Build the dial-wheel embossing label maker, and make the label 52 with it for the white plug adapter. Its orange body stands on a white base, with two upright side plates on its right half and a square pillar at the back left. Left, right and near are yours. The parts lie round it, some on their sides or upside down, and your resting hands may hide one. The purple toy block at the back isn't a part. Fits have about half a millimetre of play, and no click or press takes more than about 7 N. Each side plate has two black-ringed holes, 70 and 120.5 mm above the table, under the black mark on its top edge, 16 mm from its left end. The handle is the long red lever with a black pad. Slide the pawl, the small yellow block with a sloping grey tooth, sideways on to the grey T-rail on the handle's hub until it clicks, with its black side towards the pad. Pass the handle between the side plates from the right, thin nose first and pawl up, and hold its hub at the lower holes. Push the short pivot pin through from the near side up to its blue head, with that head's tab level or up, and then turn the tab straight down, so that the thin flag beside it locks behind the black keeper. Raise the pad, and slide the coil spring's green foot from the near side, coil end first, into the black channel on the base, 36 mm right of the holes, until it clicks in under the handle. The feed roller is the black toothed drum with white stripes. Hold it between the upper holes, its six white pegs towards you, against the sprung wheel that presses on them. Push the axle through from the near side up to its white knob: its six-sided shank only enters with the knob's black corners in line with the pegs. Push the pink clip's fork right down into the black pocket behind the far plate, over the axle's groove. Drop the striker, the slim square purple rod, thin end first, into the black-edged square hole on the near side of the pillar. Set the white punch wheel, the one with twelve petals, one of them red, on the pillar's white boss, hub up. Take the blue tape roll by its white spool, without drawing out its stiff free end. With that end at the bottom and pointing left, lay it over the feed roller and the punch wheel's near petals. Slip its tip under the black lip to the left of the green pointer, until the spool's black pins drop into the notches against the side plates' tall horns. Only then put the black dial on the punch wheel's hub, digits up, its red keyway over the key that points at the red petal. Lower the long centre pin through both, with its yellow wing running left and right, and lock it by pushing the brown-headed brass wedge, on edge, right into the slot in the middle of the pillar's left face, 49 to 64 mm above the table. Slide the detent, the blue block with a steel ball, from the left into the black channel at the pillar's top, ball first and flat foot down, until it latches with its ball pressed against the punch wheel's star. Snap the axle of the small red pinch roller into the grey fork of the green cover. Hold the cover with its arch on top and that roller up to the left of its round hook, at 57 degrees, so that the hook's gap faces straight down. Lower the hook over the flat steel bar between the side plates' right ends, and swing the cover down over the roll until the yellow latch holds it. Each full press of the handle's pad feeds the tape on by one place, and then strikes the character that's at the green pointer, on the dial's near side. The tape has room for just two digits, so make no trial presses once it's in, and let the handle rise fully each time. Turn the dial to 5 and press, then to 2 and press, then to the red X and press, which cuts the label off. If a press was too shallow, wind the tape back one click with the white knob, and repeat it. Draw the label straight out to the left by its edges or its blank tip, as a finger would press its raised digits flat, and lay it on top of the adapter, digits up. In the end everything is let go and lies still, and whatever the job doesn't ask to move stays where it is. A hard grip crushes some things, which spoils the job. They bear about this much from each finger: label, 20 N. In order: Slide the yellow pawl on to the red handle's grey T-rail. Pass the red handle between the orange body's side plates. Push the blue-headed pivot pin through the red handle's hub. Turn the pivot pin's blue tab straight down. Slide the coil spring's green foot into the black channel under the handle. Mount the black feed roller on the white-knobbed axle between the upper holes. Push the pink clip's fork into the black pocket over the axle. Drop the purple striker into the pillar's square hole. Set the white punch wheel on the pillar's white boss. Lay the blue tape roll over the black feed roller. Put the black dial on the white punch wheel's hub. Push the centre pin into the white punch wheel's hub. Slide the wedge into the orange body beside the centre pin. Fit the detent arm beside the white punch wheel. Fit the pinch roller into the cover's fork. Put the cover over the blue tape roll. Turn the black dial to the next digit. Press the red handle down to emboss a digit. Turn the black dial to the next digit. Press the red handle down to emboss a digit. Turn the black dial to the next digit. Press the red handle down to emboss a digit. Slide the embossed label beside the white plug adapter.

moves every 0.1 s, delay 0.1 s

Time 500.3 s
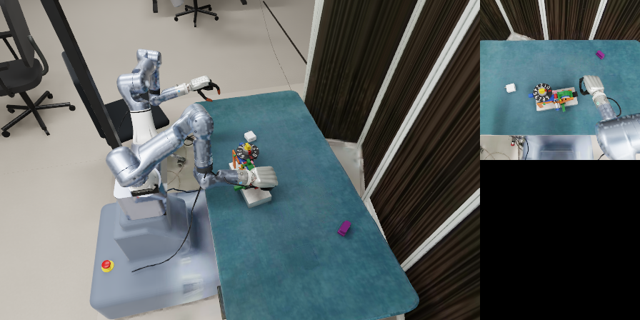C547 R518738436478573565595500531000e470640416 L466726568567568470574442534046e396669565

R495517502502495501500
R495512507501497501500
R494511508
R495509507501498501500
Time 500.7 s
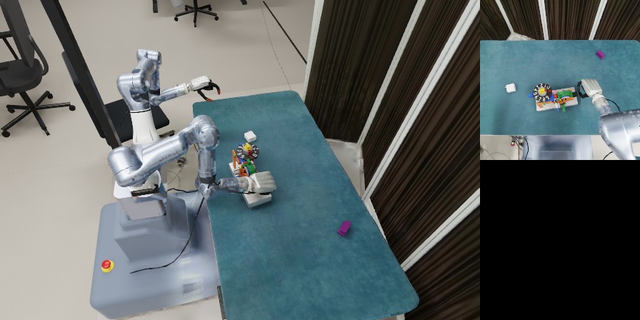C547 R516744438474571566593501536000e473647414 L466726568567568470574442534046e396669565

R497507504
R498504504
R497504506
R497504506
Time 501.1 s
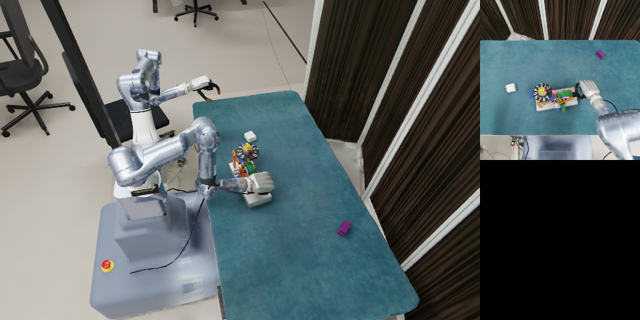C547 R515746439473570566593501537000e474649415 L466726568567568470574442534046e396669565

R497504507
R498503506
R498502504
R499501502
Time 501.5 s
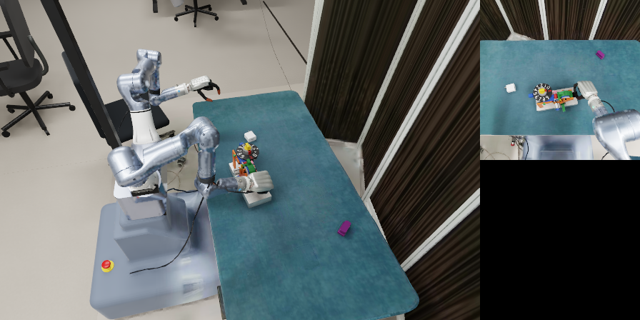C547 R514747441473570566593501537000e473651416 L466726568567568470574442534046e397669565

hold
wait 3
L504500491502504500500
L509499482504508501500
L514498473505512502500
